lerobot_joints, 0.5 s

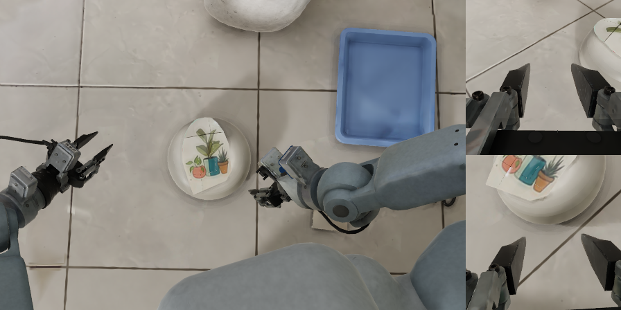R joints -7 35 -90 115 84 -6 32, 274 -100 128, 31 37 -88, 53 -83 -16, 54. L joints 70 -60 -29 -83 -2 5 55, 442 184 165, 46 -69 -55, -83 -56 1, 39. Camera 96 12 1440, 19 -6 -98, -29 -96 0
{"right_j1.pos": -7.5, "right_j2.pos": 35.2, "right_j3.pos": -90.4, "right_j4.pos": 114.6, "right_j5.pos": 83.9, "right_j6.pos": -6.1, "right_j7.pos": 31.9, "right_grip.pos": 53, "left_j1.pos": 70.0, "left_j2.pos": -60.3, "left_j3.pos": -28.6, "left_j4.pos": -83.1, "left_j5.pos": -2.3, "left_j6.pos": 4.5, "left_j7.pos": 55.2, "left_grip.pos": 39}

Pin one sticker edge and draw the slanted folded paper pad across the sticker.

{"right_j1.pos": -10.5, "right_j2.pos": 25.8, "right_j3.pos": -97.3, "right_j4.pos": 109.5, "right_j5.pos": 62.9, "right_j6.pos": 5.8, "right_j7.pos": 16.7, "right_grip.pos": 70, "left_j1.pos": 65.0, "left_j2.pos": -60.1, "left_j3.pos": -21.6, "left_j4.pos": -77.8, "left_j5.pos": -0.1, "left_j6.pos": -2.9, "left_j7.pos": 61.9, "left_grip.pos": 12}
